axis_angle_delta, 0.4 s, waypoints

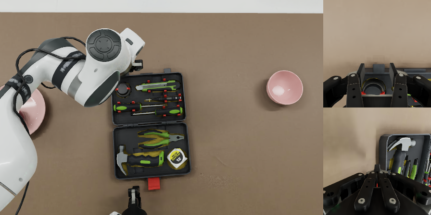R 308 71 49, 50 3 -87, 86 5 50, 0. L 703 117 59, 17 2 -98, 7 -100 -1, 47. Camera 439 7 869, 16 -2 -99, -1 -100 2

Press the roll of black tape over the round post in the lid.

right position: 0.0 0.0 0.0; gripper: 0.0
left position: -0.3 0.0 -0.2; rotation: -0.73 0.21 -0.65 0.2; gripper: 4.6
